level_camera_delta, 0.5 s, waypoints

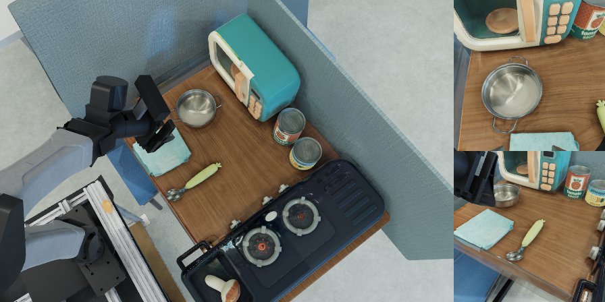R -150 825 311, 65 66 37, 49 1 -87, 54. Camera 889, 0 95 30, 100 0 0

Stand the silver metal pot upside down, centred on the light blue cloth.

R479510530513513465506
